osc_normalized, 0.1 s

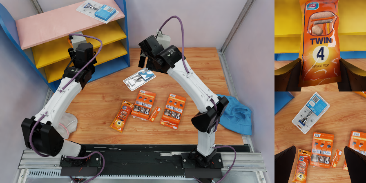R 379 -57 297, 71 -2 -70, -17 -97 -14, 89. L 426 286 308, 86 41 -31, 42 -91 -1, 50. Camera -159 0 965, 51 2 -86, 1 -100 -2

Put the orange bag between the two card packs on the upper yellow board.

[0.000, 0.000, 0.000, 0.000, 0.000, 0.000, -1.00, 0.086, 0.046, -0.004, -0.002, -0.001, 0.005, 0.82]
